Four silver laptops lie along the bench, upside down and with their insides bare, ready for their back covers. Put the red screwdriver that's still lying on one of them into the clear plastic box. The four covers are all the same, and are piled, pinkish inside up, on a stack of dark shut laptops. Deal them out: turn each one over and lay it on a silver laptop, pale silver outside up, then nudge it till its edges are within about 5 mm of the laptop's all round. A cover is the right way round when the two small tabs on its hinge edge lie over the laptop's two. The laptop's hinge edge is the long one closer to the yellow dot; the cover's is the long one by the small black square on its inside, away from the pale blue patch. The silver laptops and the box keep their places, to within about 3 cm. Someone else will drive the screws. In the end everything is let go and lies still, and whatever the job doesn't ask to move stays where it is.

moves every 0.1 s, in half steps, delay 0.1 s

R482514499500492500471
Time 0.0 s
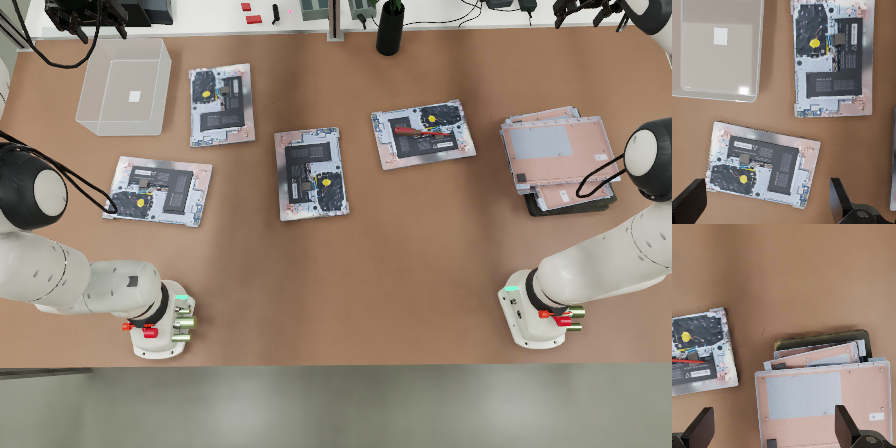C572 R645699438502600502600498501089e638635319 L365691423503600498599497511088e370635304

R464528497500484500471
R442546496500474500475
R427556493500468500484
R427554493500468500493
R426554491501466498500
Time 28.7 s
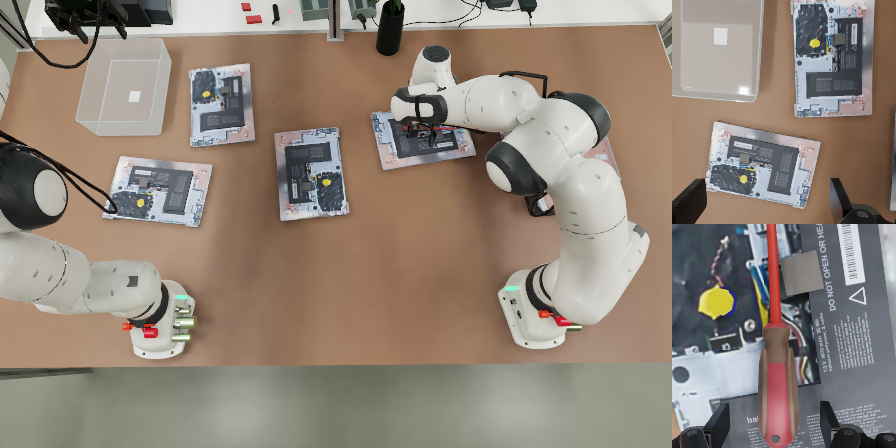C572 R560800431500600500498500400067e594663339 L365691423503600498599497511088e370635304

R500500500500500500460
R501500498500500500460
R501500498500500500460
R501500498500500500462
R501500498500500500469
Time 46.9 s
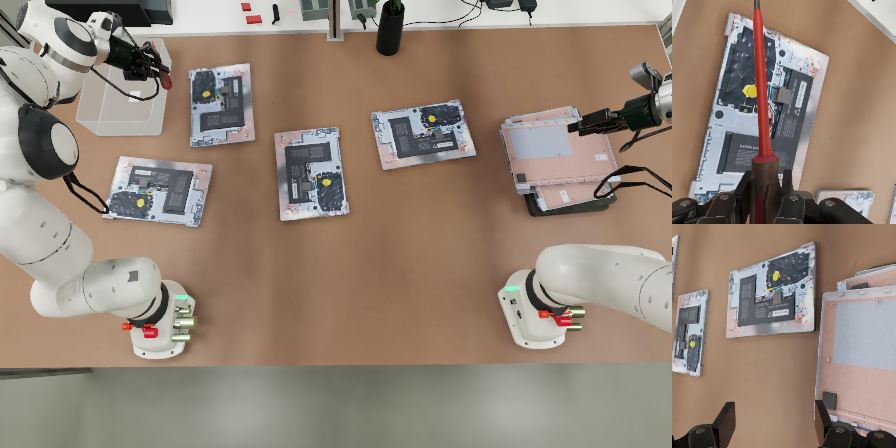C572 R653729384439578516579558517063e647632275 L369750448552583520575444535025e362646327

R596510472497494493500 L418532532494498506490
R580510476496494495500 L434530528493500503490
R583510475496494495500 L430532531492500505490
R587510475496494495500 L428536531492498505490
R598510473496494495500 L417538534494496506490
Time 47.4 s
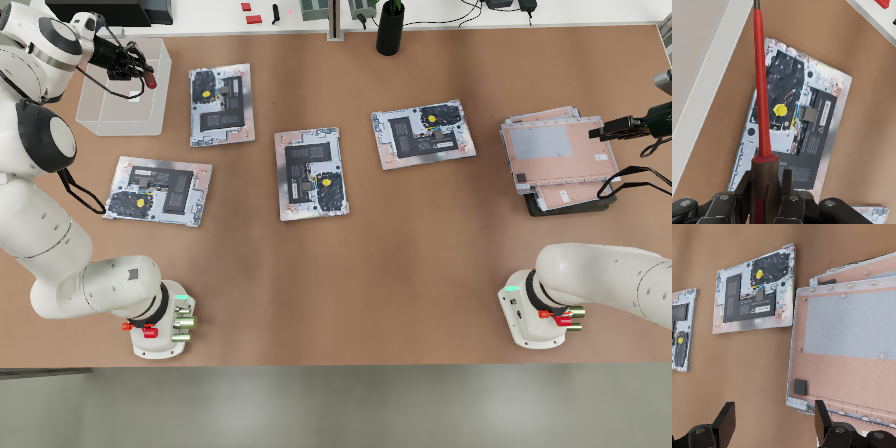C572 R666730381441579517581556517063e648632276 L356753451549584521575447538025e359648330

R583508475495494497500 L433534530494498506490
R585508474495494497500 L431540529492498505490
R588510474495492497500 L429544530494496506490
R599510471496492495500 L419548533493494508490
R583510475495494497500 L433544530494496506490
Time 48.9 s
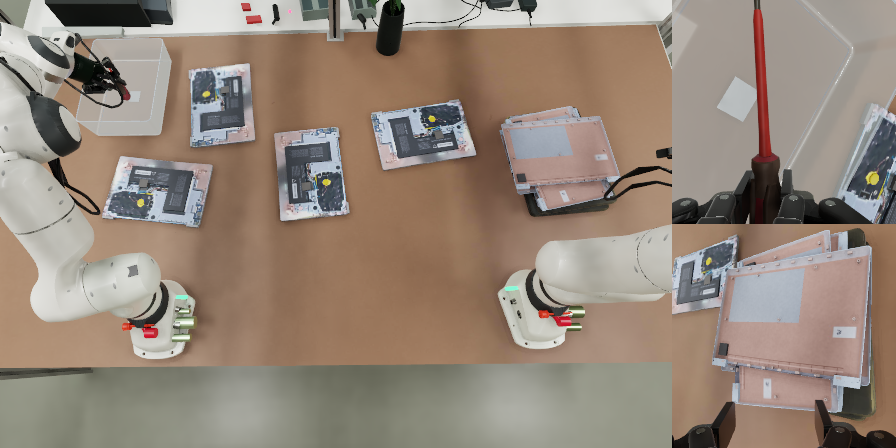C572 R711734369448583520585549520063e655632296 L324778455536590523575457551025e350663343

R551506493 L499578529
R526504499496494502500 L501576529
R511500502498494503500 L503564530
R506496501 L502566527
R504494500 L502562527
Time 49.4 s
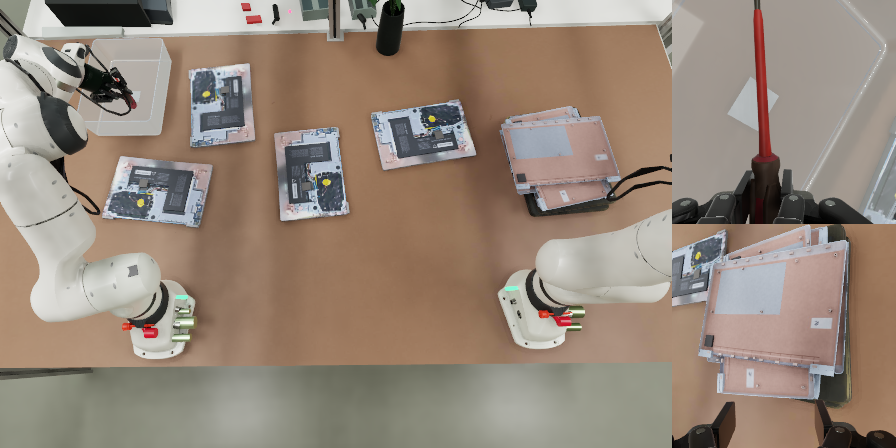C572 R717736368448584519585548520063e657633303 L323788456535591522574458552025e349668347

R503494499 L502558527
R503494499 L503548525
R503496499 L503544525
R503496499 L503540525
R503496499 L503538525
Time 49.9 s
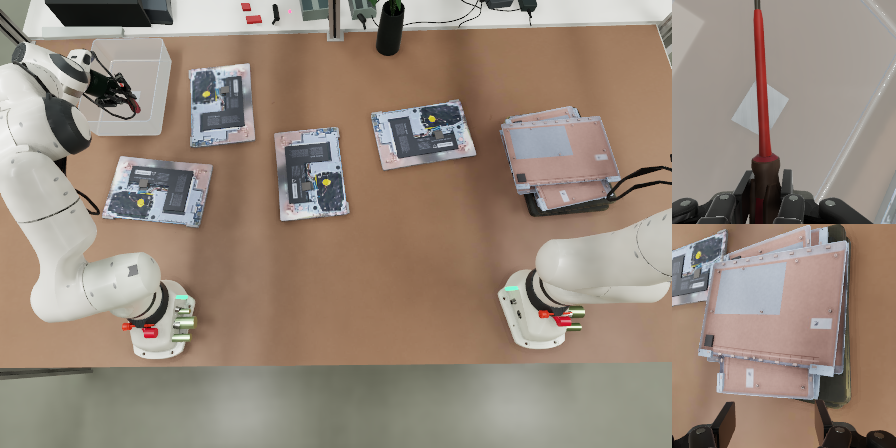C572 R717736368448584519585548521063e657633303 L323794456535591522575459552025e348672349

R503496499 L504540524
R503496499 L504540524
R503496499 L504540524
R504498500 L504534524
L504528524
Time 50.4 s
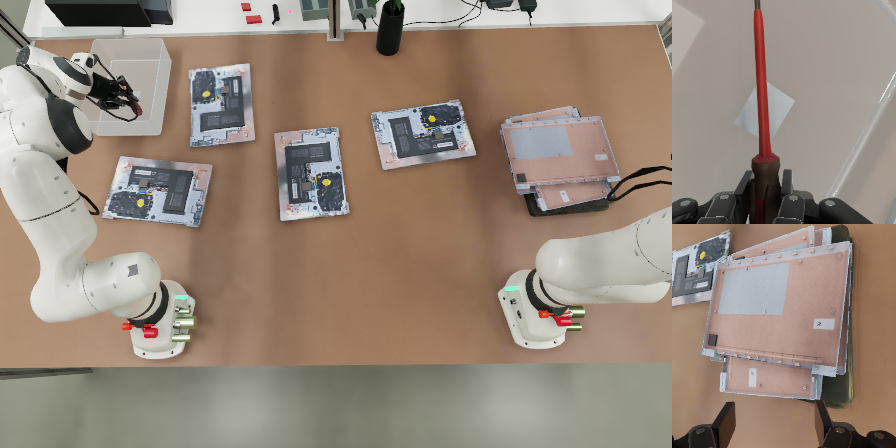C572 R717735368447583518584549521063e657633304 L323798456535591522575459552025e348674350

L504524524
L504520524
L502518520
L502516515
L502514515
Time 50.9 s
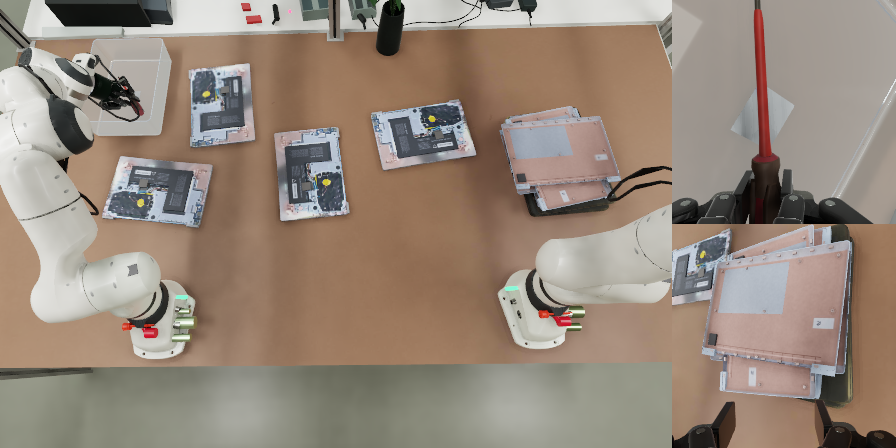C572 R718735368447583518584550522063e657633305 L323800457536591523574458552025e347676351

L503512511
L501510510
L502508508
L502508508
L503508507
L503508507
L503508507
L503508507
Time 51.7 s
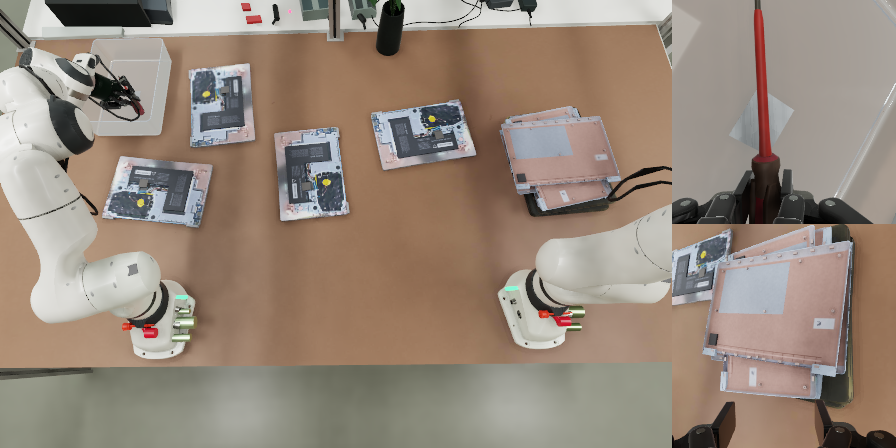C572 R718735368446583518584550522063e657634305 L323800458536590523574457552025e347677351

L503508507
L503508507
L501506505
L501502503
hold
hold
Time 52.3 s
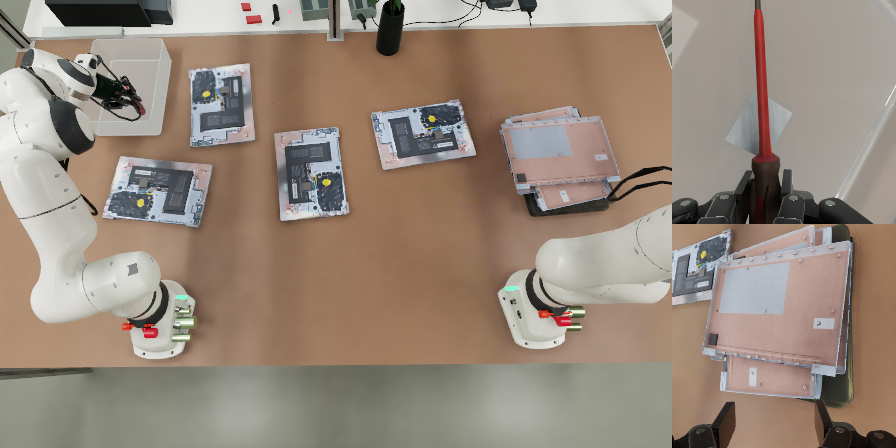C572 R718735368446583518584550522063e657634305 L323801459537590523574457551025e346678352

hold
hold
R492520521500502496460 L501498498500500500524
R485538540501504491460 L501498498500500500524
R478558559501504487460 L501498498500500500524
R471572569500506484460 L501498498500500500517
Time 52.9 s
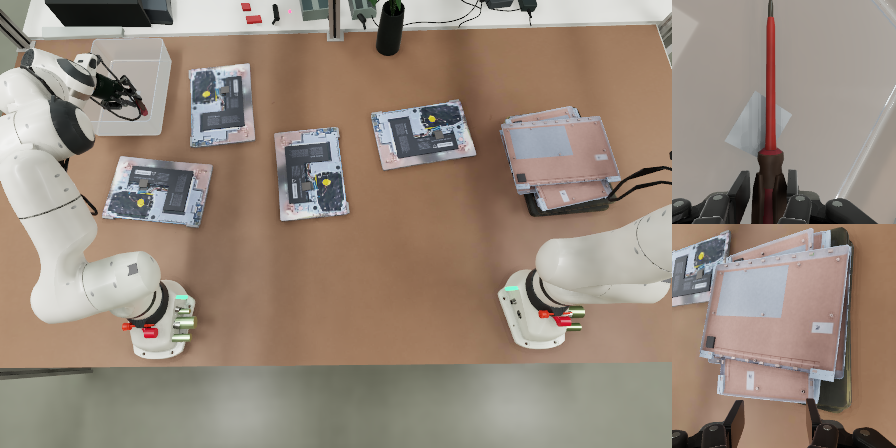C572 R717737372448584519585547523041e657634306 L323801459537590523574457551041e346678352

R470574566498508485460 L499498497500500500508
R470574566499510483469 L499486497
R473574565499510483478 L499474497
R474576566500510481488 L502464497
R480560549499508486500 L501464494
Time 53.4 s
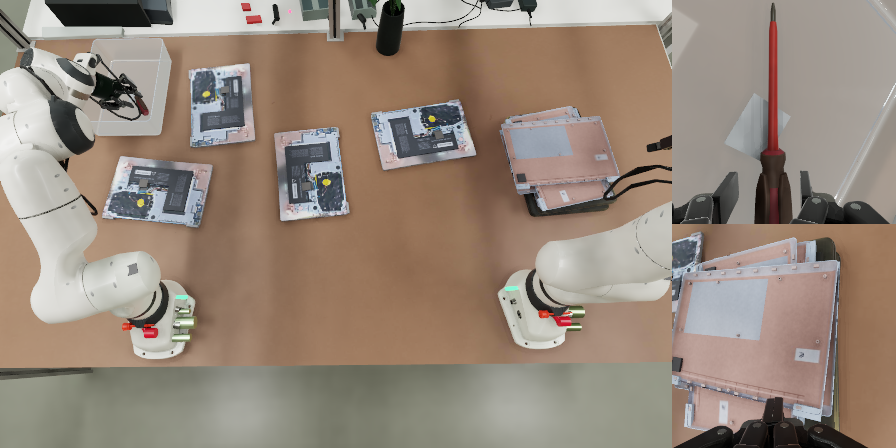C572 R712749384456588520589540521002e656634310 L323800460536590524574456551049e346678352

R480562549499510486500 L503452490
R484566551500510484500 L505442487
R482574557501510479500 L506432483
R482562545499508483500 L507442476494500499500
R480566544499510483500 L505430473491500499500
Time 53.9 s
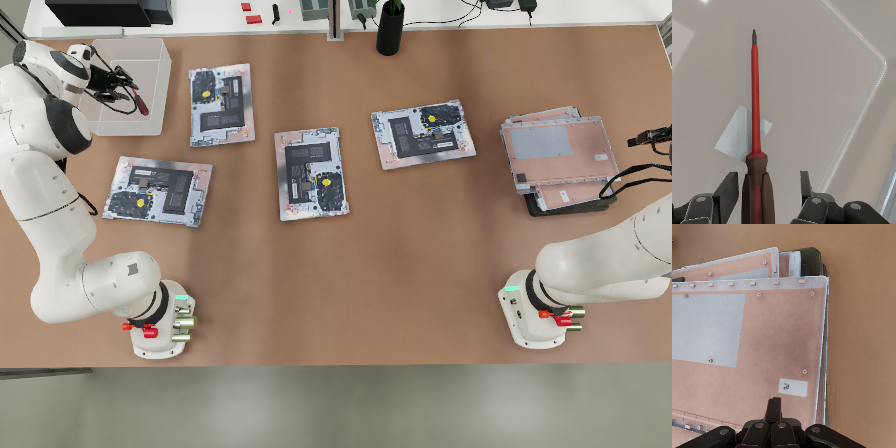C572 R708761394465591522593531519000e654636316 L323791463536589527575455549049e347674350

R484570546500510481500 L503420467491500499500
R488560539500510484500 L503428464488498500500
R485568540500510481500 L504422463488498500500
R486574543501510479500 L505420461488498500500
R489570533500508481500 L505444461487498502500
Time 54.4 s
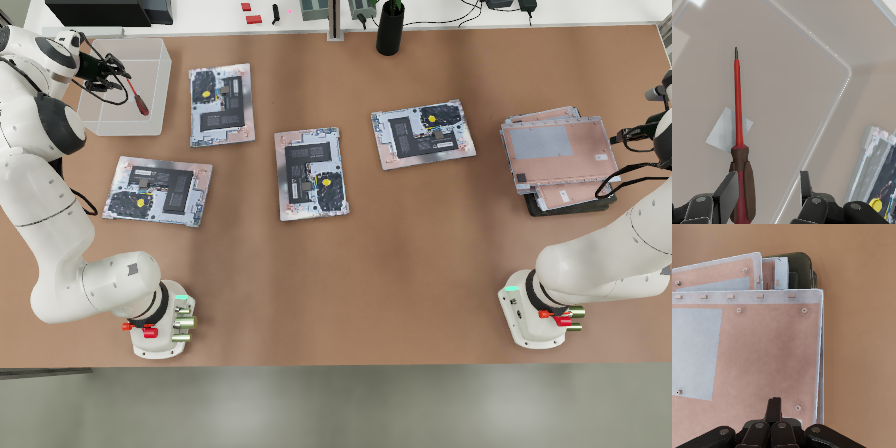C572 R705772402474594524596523516000e652638324 L323778464537589528575454548049e348669347

R492564521499506486500 L505466461487498502500
R500552507500504488500 L505486461487498502500
R506544501501502491500 L505500464487498502500
R508530498502500492500 L504504465487496502500
R507520500501500494500 L503502467487496502500
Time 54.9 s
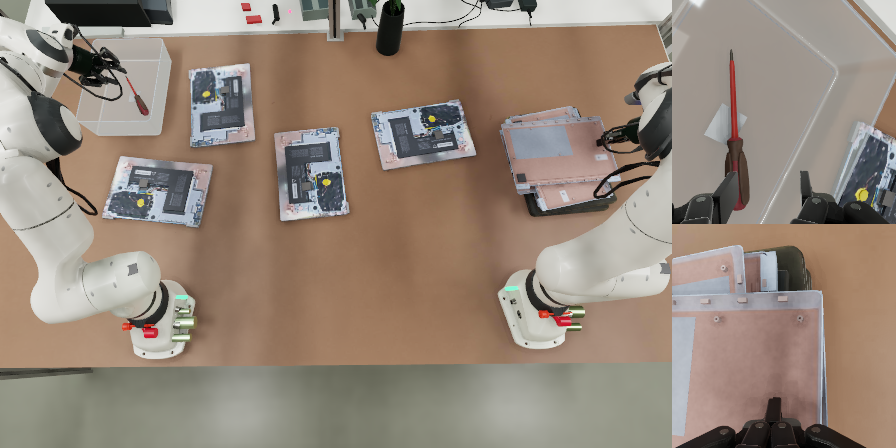C572 R703782405478595524597520513000e651642331 L323774463537589527575454548049e348666345

R522512502501500494500 L502500469489498503500
R537512501500500493500 L504498470489498503500
R556514503500500493500 L504498470489498503500
R571516503499500495500 L504498470489498503500
R577516504 L504498470489498503500
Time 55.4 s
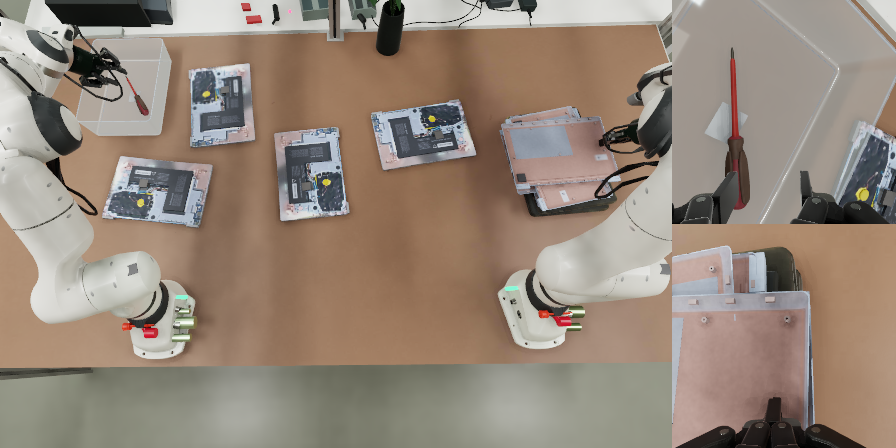C572 R708782406479595525598518513000e653643333 L323774463538589527575454548049e348666345

R581516504 L502498469489498503500
R583516505 L502496473490498501500
R582516507 L502496480495498501500
R560514508 L502496485
R542510509 L501498487
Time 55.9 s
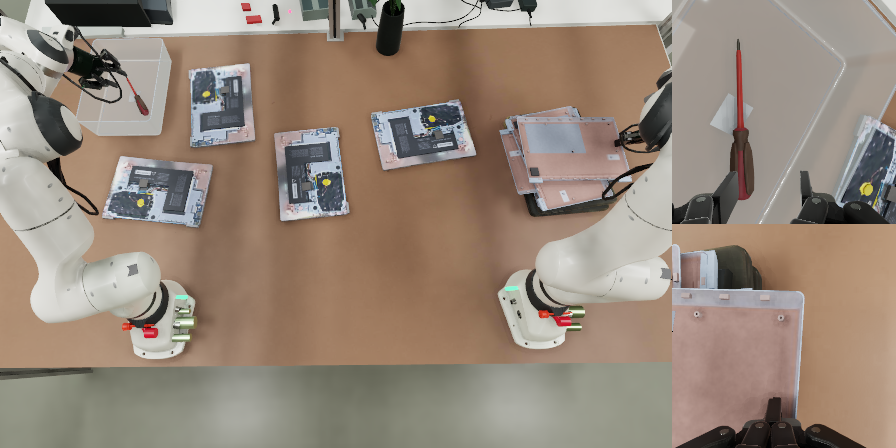C572 R720783406479595524598518512000e657647337 L323774460537590525575456550049e349665344

R518494509 L502498489
R505480508 L501498491
R502448501501498498540 L501500491
R500420493500498500540 L501500491
R500418488500498500539 L499500490
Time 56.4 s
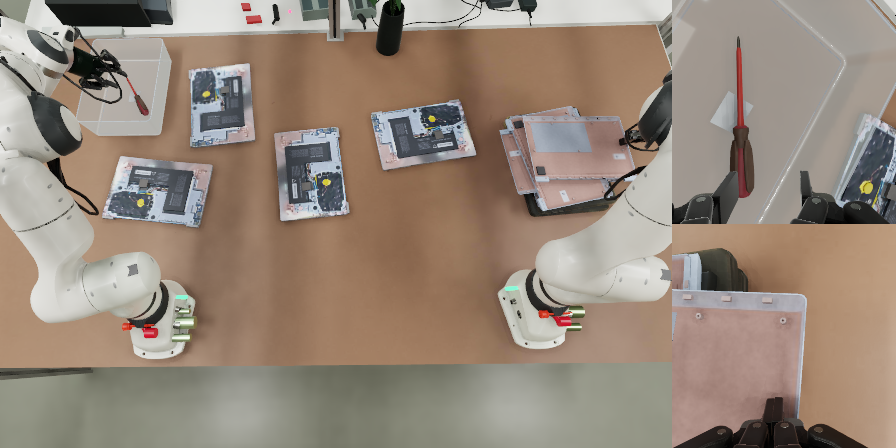C572 R723781407479595524597518514012e658647337 L324774460537590524575456550049e349665344

R502410466500500504530 L498498492
R501412444498500511521 L500498493
R502414427496500514512 L500498493
R500432434497502512500 L500498493
R501432433497502512500 L500498493
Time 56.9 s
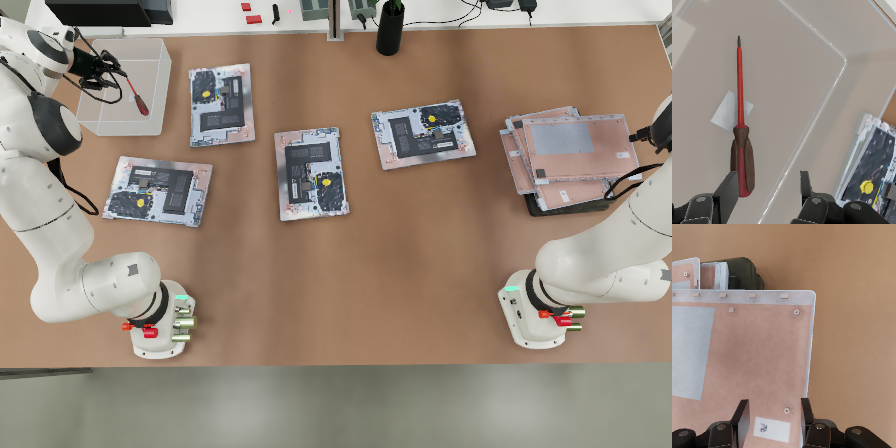C572 R725769402474593524596523515042e658643331 L323774460537590524575456550049e349664344

R498430429496500514500 L500498493
R498426422495500516500 L500498493
R499436436497500512500 L500498496
R501432436497500512500
R502430434497498512500
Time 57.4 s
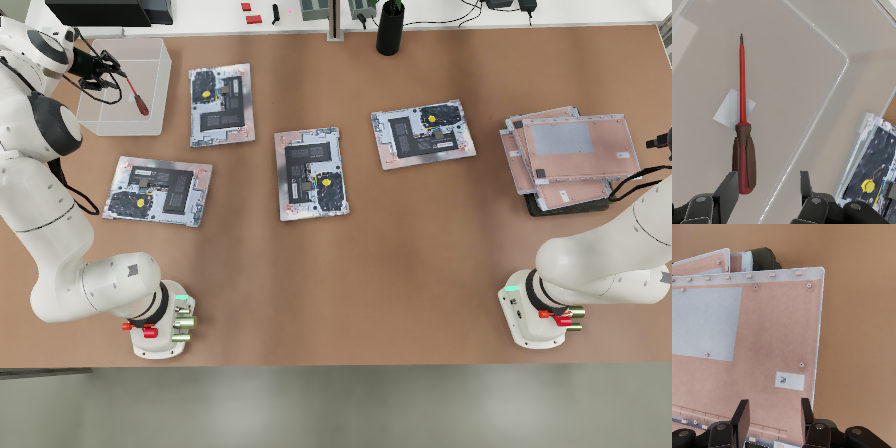C572 R726759391465591524593532515042e660640323 L323773459536590524575457551049e350664344

R502424427496498514500
R504436439497498510500
R505434438497498512500
R503438437496498511500
R505440438496496511500
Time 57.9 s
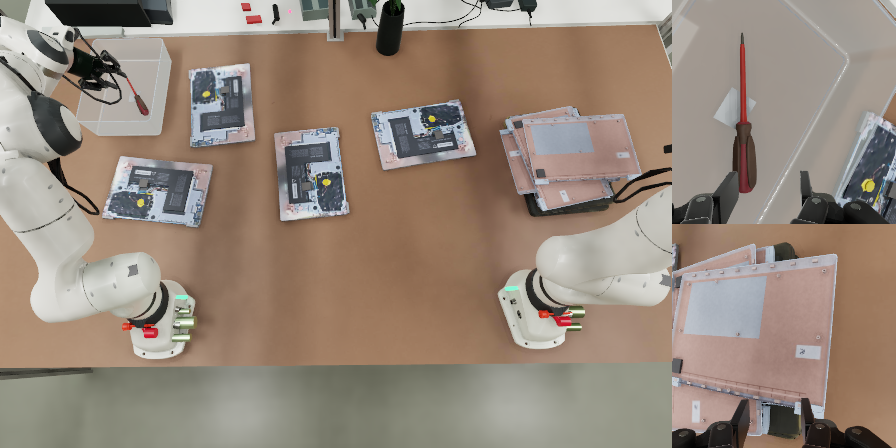C572 R727747380456587523590542516042e661637317 L323773459536590524575457551049e350664344

R506452448496496507500
R504458454497496505500
R501464459497496505500
R500468461497496505500
R501470463
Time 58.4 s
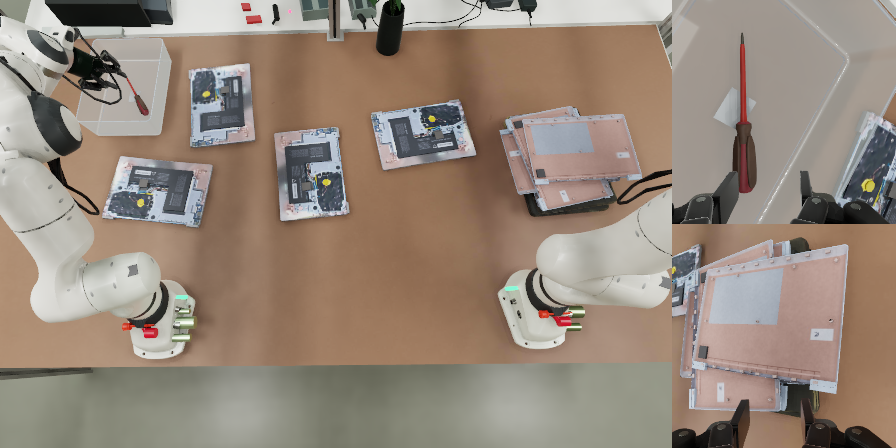C572 R728740374451584523587547516042e662637314 L323773459536590524575457551049e350664344

R502474466
R502476469497496501500
R500476469
R500476469496496502500
R501478471
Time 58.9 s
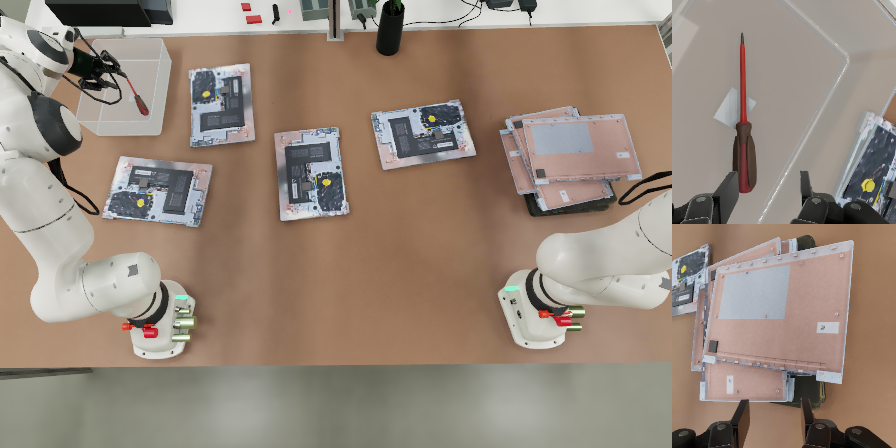C572 R729737371449583522586549516042e662637313 L323773459536590524575457551049e350664344

R501482475
R501488479
R500492481
R499494483
R499494483
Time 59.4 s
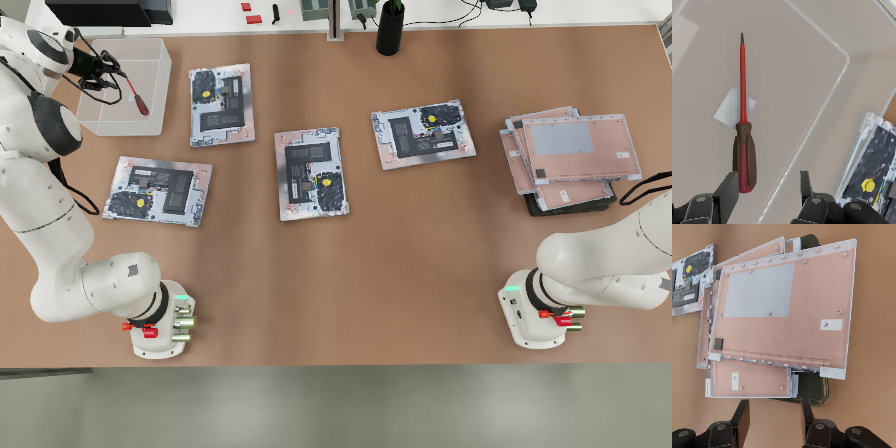C572 R729736369448582522585550516042e662637313 L323773459536590524575457551049e350664344

R499494483
R499492486
R498492492
R497494498
R497496501
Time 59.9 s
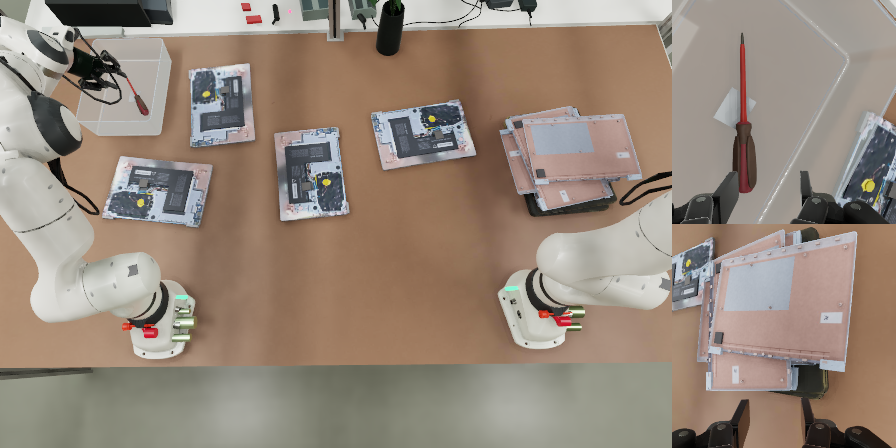C572 R729735367448583520585550516042e662637312 L323773459536590524575457551049e350664344

R497498501
hold
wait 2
R505520503500502507500
R513540505500504516500
R526568511497508524500
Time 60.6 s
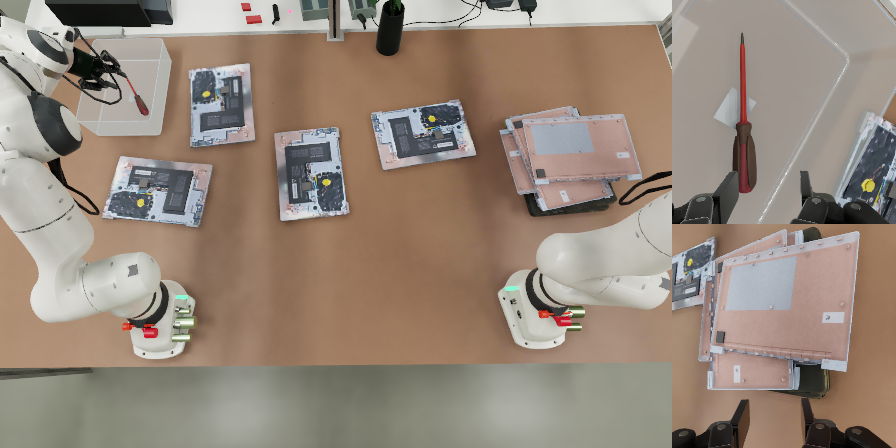C572 R728735367446582520584551516042e664638315 L323773459536590524575457551049e350664344

R542592516496510530500
R544586517497508524500
R548596522495506527500
R546598525496506530500
R545592527498506531500
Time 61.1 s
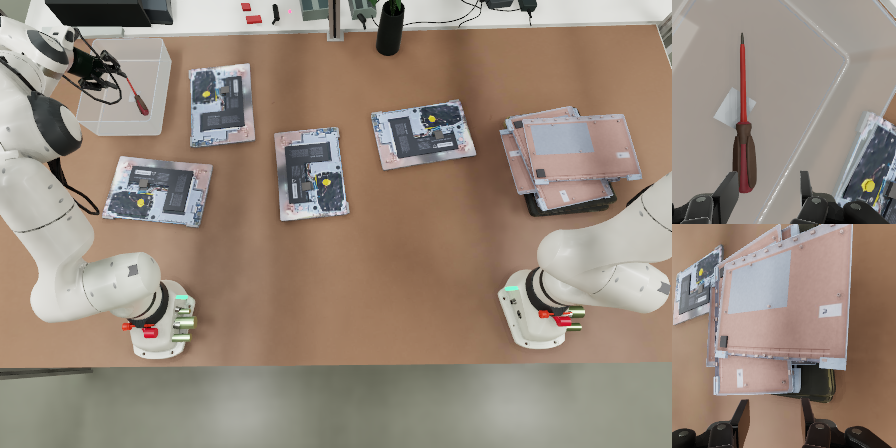C572 R731746367436574521577563511042e673646325 L323773459536590524575457551049e350664344

R548600524496508535500
R548606524495508539500
R544598524496508537500
R543604526494508541500
R539604528489510545500
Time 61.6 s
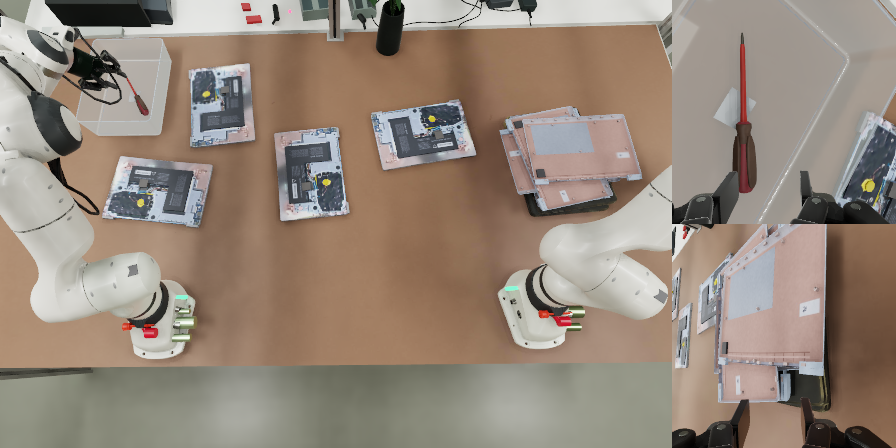C572 R737762369422559521561579507042e691667334 L323773459536590524575457551049e350664344

R533582527493510535500
R528578526492508537500
R522574525490508540500
R513566529488508547500
R504570528489508549500
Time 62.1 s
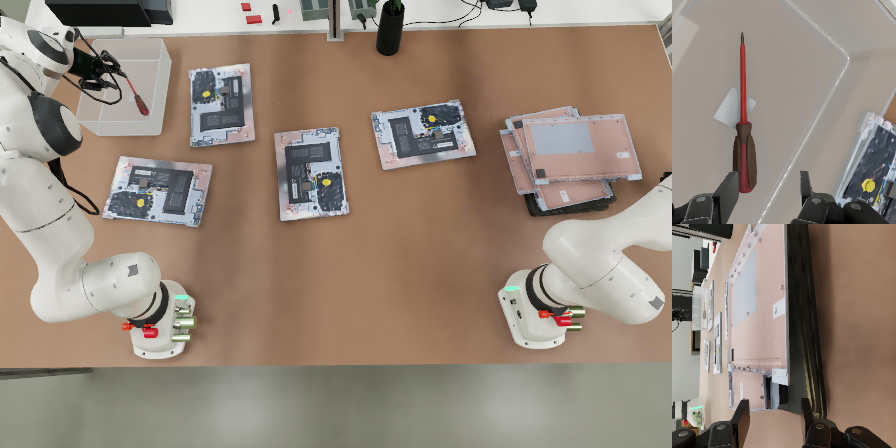C572 R738774372412543520544590500042e703687334 L323774459536590524575457551049e350664344

R487562525491506539500
R475550522495506527500
R462530524498504515500
R457506528500506507500
R466494526501506505500
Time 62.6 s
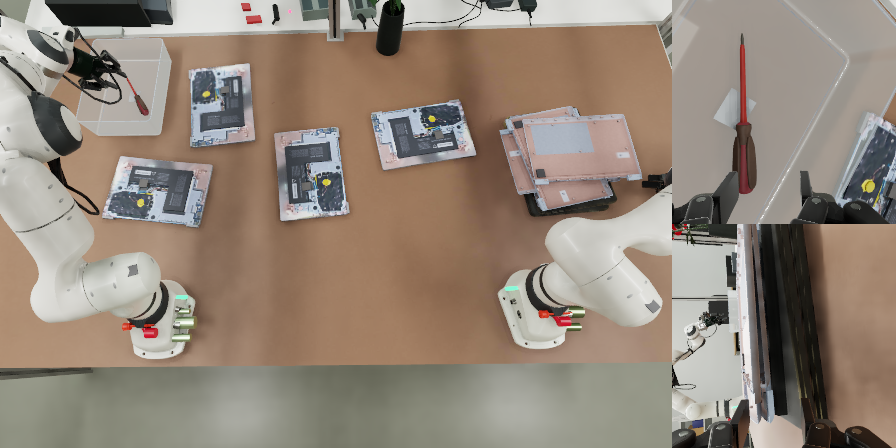C572 R734783374405527518527596495042e709705332 L323773459536590524575457551049e350664344

R465492523501508503500
R469496516502510501500
R471502513503510499500
R476504509503510499500
R477506507503510499500
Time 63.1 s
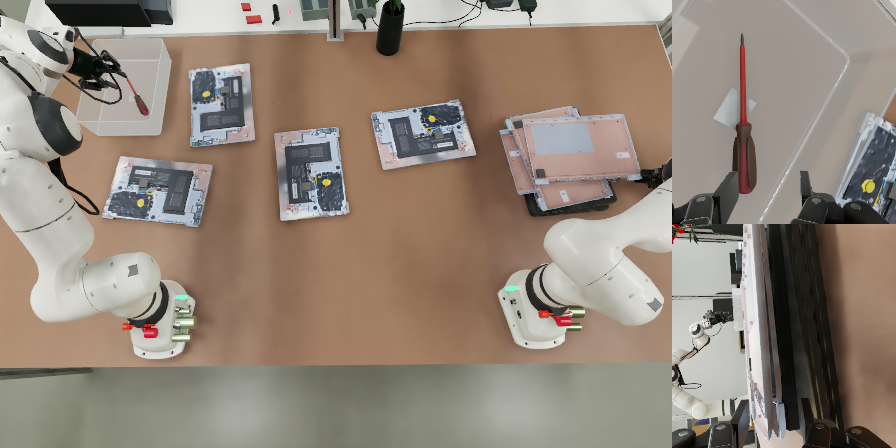C572 R728782378405526517525597494042e707701335 L323774459536590524575457551049e350664344

R478506505503510499500
R478508505503508499500
R476508504503508499500
R483508506504508498500
R488508504504508498500
